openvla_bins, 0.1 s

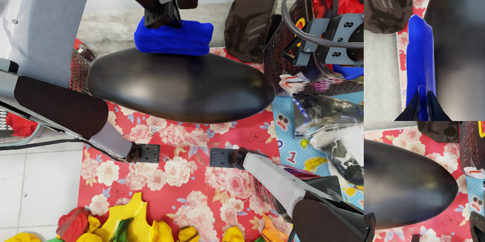R 279 -150 265, 2 -34 94, 100 3 -1, 98. L -13 -280 345, 56 -6 83, -4 99 10, 9. Camera 738, -1 -14 -99

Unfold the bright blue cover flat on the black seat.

128 128 128 128 128 128 255 129 127 128 129 129 129 0
